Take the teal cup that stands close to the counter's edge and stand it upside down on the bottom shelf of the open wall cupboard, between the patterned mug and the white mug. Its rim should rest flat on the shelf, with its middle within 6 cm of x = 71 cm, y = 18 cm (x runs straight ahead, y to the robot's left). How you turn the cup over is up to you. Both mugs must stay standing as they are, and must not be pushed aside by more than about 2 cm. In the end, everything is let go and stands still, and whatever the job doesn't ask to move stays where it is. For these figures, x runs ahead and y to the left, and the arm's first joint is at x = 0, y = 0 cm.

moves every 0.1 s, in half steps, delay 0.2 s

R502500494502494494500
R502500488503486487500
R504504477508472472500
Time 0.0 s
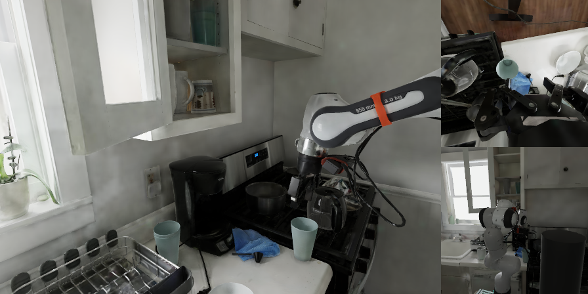C512 R562589423486599504427492432088e643501326

R507508467512460461500
R506512463515450452500
R506514463517446446500
R509522468517444443500
R509526474517442443500
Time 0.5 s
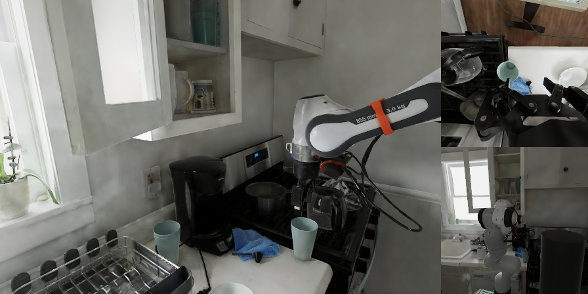C512 R563591419501600508439507421088e642501326

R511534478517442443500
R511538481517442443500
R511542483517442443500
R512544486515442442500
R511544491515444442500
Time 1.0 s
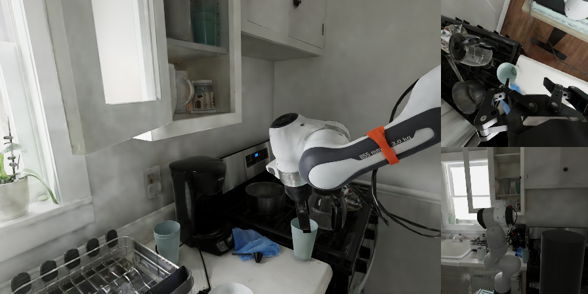C512 R564598412531591528482534408088e636500327

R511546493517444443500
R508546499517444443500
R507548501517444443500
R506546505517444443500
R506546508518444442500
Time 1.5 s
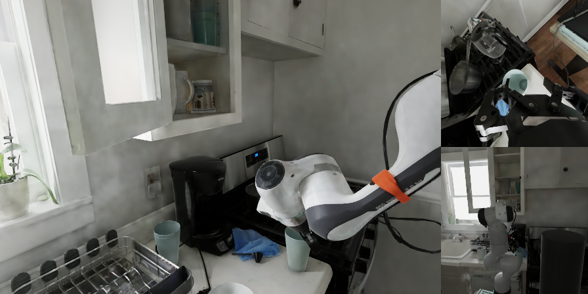C512 R566607410546572551530542414088e628499331

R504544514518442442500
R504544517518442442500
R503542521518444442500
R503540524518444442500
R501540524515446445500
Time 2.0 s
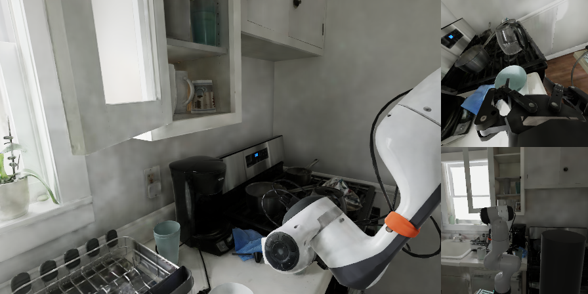C512 R567617413544548576571532438088e619500336

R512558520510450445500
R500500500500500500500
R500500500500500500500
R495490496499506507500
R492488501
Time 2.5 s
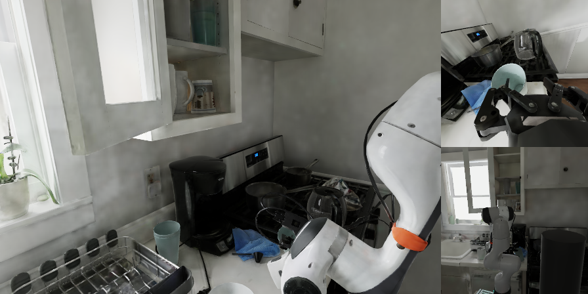C512 R566617416535532588587523457088e614501340

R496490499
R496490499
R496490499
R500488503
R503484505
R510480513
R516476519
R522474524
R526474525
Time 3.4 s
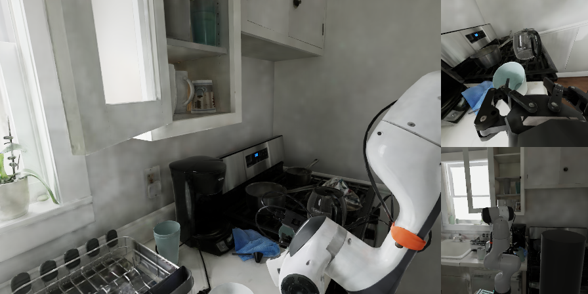C512 R566617416536533587586524455088e614501340

R528476526
R528474529
R526476528
R525478526
R520480520
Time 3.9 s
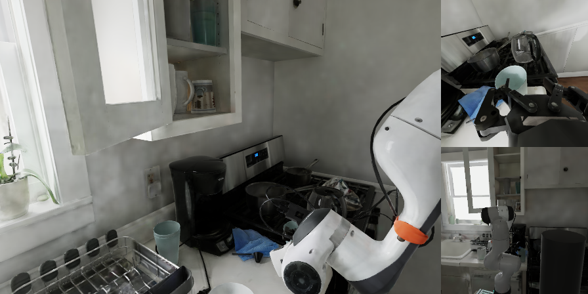C512 R570614421538533586585525453088e618500338

R515482516
R509486511
R506488508
R502488507
R502490507
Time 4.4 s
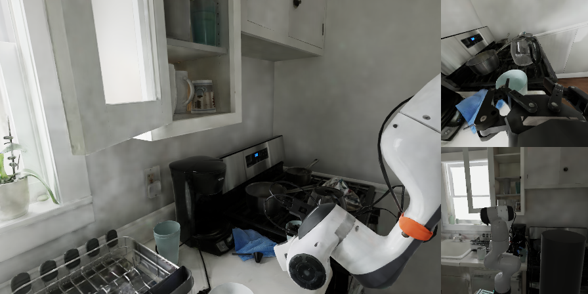C512 R573612423538533586585525453088e621499336

R502490507
R502490507
R502490507
R502490507
R503490505
R503492503
R502496501
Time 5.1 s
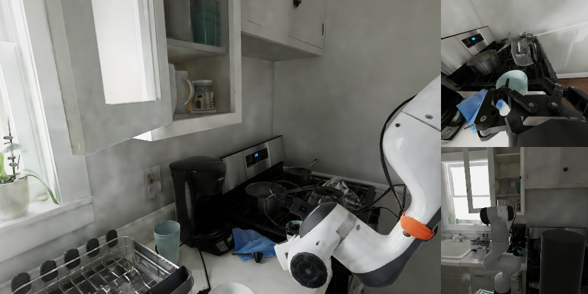C512 R573612423537534587585525454088e622499335

hold
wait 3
R497490495
R493478489
R486464473
R478454455
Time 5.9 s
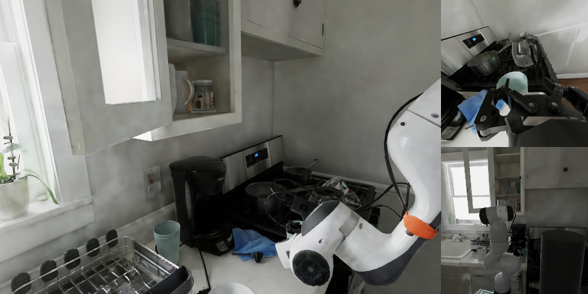C512 R574611424536534587585525454088e623499334

R468462439501492493500
R461472432503484484500
R464496435507478477500
R470518440508474472500
R474546457507472470500
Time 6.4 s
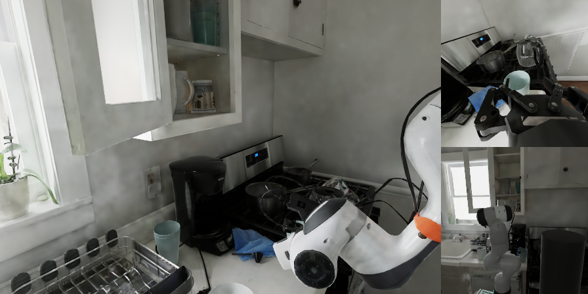C512 R568605418531532589589522461088e627499329

R474564472509470468500
R477580493509474471500
R481592507509478477500
R486584514507486485500
R489574517504494493500
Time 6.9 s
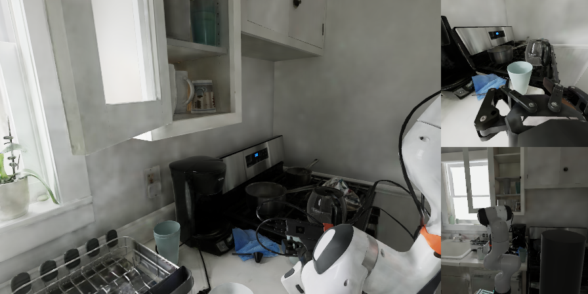C512 R564613412518524595598506480088e621500332

R490548512
R488526508
R485510505505504504500
R486502504505502504500
R487502502505502504500
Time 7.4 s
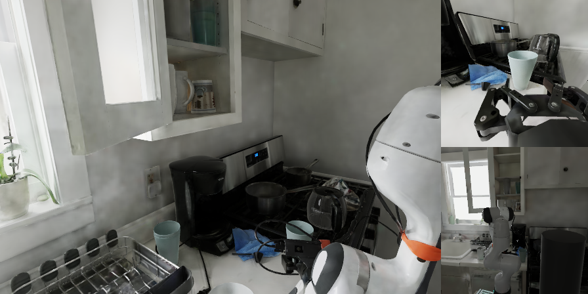C512 R564623414514523596599499486088e610502342

R490502502505502504500
R490502502505502504500
R492502501505504504500
R492504501503504505500
R492504501503504505500
R492504501503504505500
R492504501505502504500
R492504501
R492504501
R490504499
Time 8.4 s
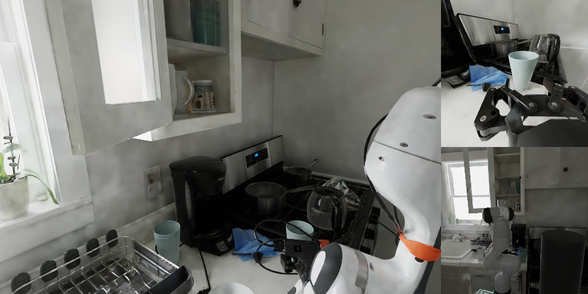C512 R563623415514522596599500485088e609502342

R490502499
R490502499
R493502499
R493502499
R492506506
R494510513
R496516533
R498520548503502500500
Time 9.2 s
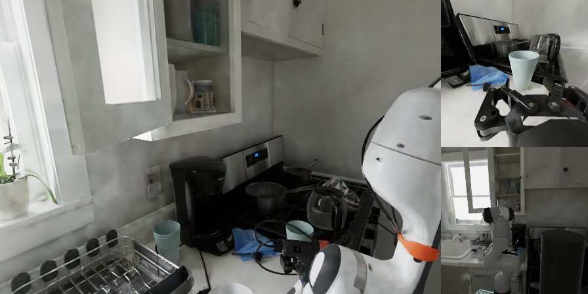C512 R563623415514522597599500486088e608502344

R503522568
R504524579
R504522579
R502522572
R499522554
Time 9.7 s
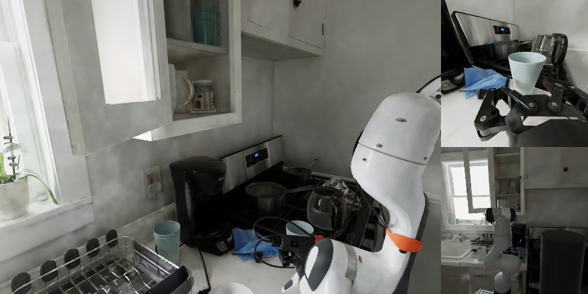C512 R564625425514520597599499486088e606503349

R495520540
R492516522
R489514509
R489512504
R489512501
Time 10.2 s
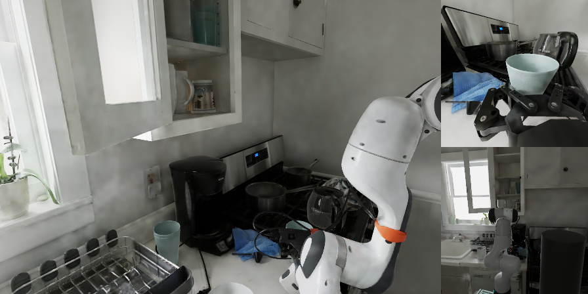C512 R566626435515519597599499485088e605505354

R490512499
R490512499
R490512499
R490512499
R490512499
R492510501
R494508500
R496504502
hold
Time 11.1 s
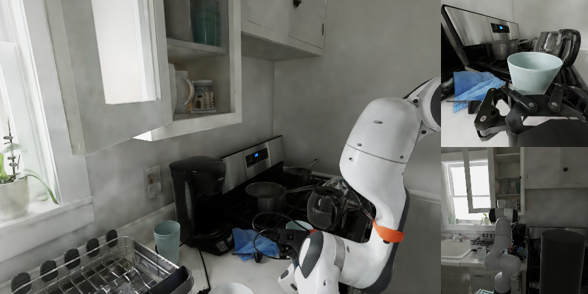C512 R565627435515520597599500485088e604505355

hold
hold
hold
R500500500500500500460
R500500500500500500460
R500500500500500500460
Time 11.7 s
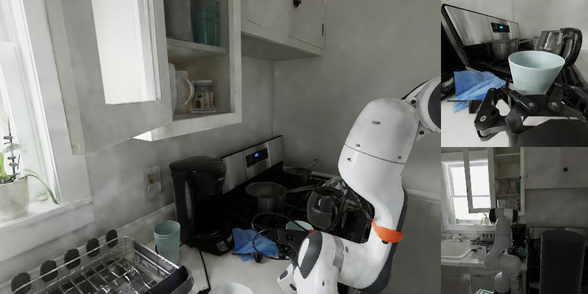C512 R564628435515521597599500485086e604505355

R500500500500500500460
R500500500500500500460
R500500500500500500460
hold
hold
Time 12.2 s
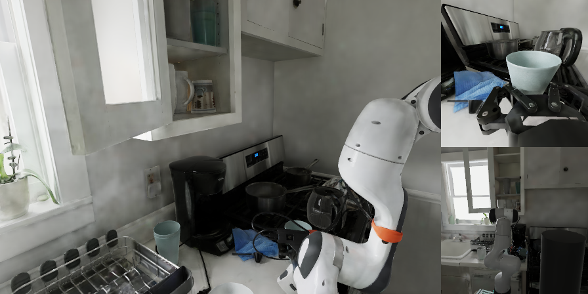C512 R564628435515521597599500485074e604505355

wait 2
R500482500
R500466500
R498426496500500503490
R497388495503500505490
R496352486507498519490
R498332477510498532490
R499324467514496551490
R497324461516494564490
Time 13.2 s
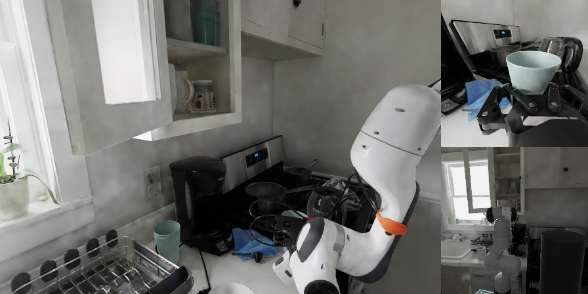C512 R560616436512521597599508486074e612502346

R494328455517492575490
R492334451517492582490
R487340450513490587490
R482344450509488589490
R476348451506486589490
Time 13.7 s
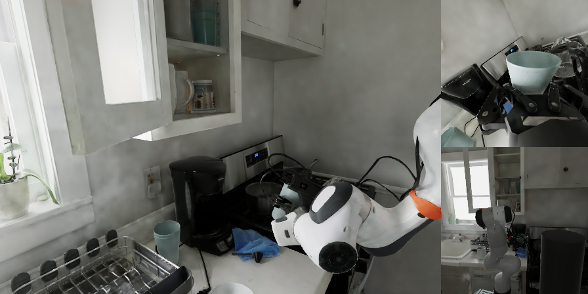C512 R553585433499514599586550494074e635500324

R472350453503486589490
R464352453500484589490
R455352457499482588490
R448356459496480588490
R443360462493480589490
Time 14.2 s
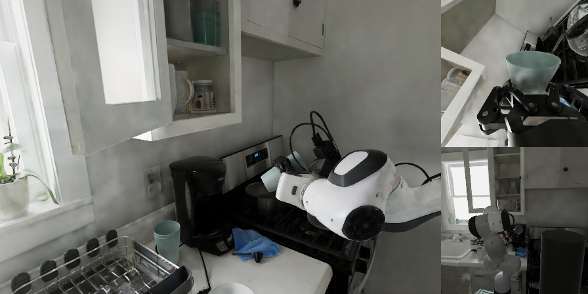C512 R545557425484507598545589501074e653506312

R439366467490478589490
R435372468489476587490
R432378471484474586490
R428382473481472584490
R426388476478470584490
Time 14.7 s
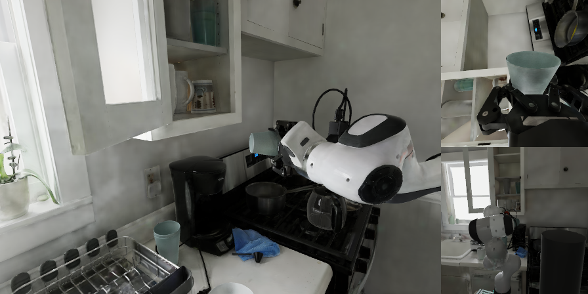C512 R534531419469498595488599498074e660509312

R423392479477470583490
R421402485472468582490
R417408490469466579490
R416416494467464579490
R416420497465464578490
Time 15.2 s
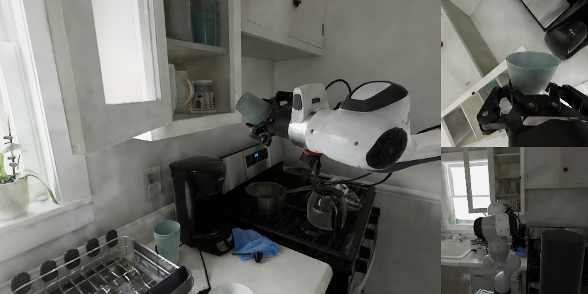C512 R523510415455489589439576478074e661508318

R416428502464462577490
R418434504459460576490
R420442511460462568490
R425448515464464561490
R432460515474472543490
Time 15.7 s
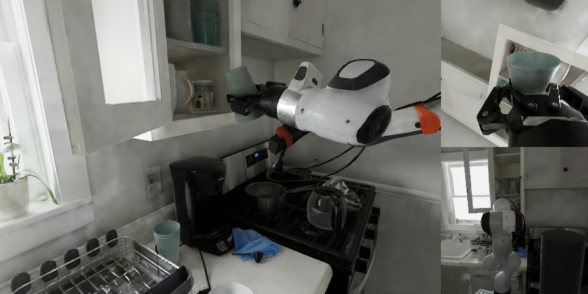C512 R511496416442482580420530449074e657504327

R439468516483480530490
R451478511490488518490
R459482505495492509490
R469486497499494504490
R478486492
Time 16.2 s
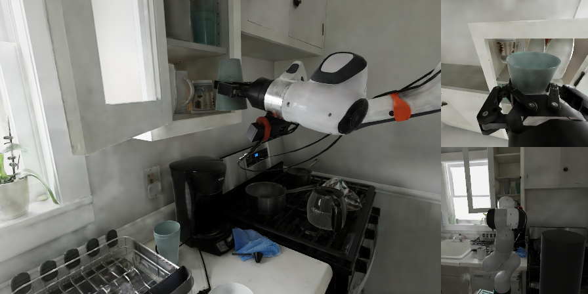C512 R504491420437479575423502436074e652502335

R482488490
R486490488
R486490488
R486492488
R486492488
R486492488
R486492488
R488492490
R489492491
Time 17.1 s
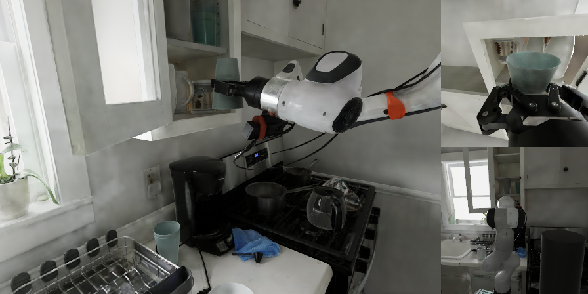C512 R501490421437479574424499435074e650501336

R491494495
R494496498
R496498499
R497498497
R497498497
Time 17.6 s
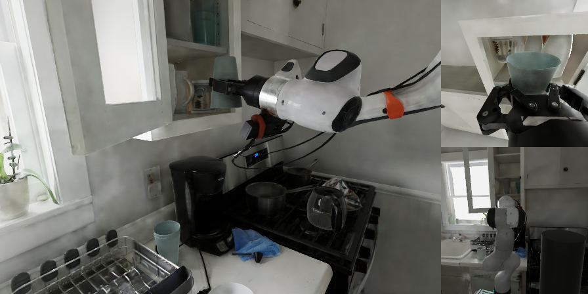C512 R500490420436478574425500434074e649501337

R495498496
R495498496
R497498497
R497498497
R497496497
R497496497
R481498513
R468498528
R445500553500498500490
R426502571500496500490
R412504582
R405504587500494500490
R404504581500494500490
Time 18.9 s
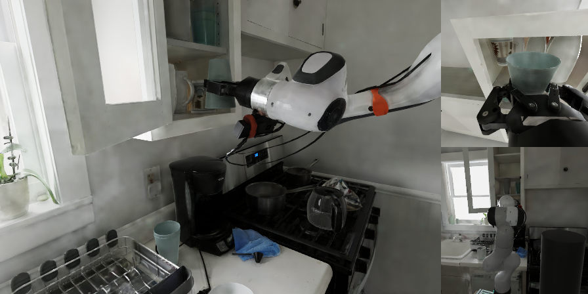C512 R495490428435478573425500434074e642500340

R408504574500494500490
R420506560
R432508549
R449510532
R463512521
